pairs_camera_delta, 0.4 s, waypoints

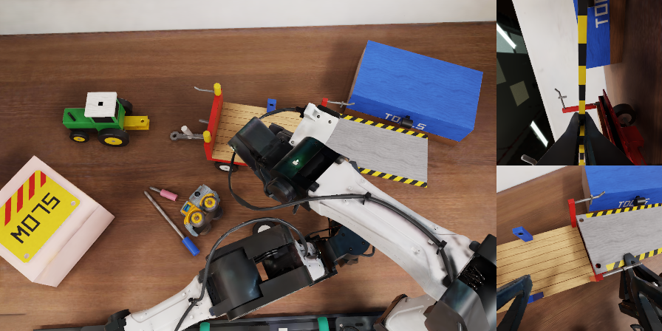R 111 -32 762, 31 -30 90, 89 43 -16, 98. L 212 4 849, 16 -92 35, -18 32 93, 4. Camera 898, 0 -36 -93

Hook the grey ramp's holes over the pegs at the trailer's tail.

R: position x=+0 y=+0 z=+0 rotation rx=+0.0 ry=-0.1 rz=+0.0 grip=+1 | L: position x=+1 y=+9 z=+20 rotation rx=-1.0 ry=-1.4 rz=+0.0 grip=-4
